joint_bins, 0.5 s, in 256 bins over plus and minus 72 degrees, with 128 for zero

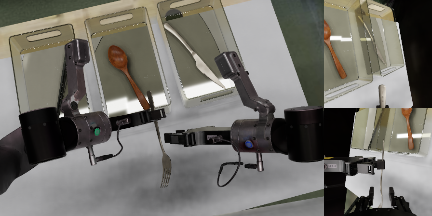R joints 17 58 -61 -125 107 16 -25, 281 -18 174, 30 70 -64, 16 -70 -69, 30. L joints -51 54 87 -109 -126 22 19, 335 20 153, 17 -70 -69, -13 -71 69, 10. Camera 125 50 945, 27 -6 -96, -23 -97 0

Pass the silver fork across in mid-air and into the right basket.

129 117 125 137 124 129 126 114 128 128 128 128 128 128 128 0
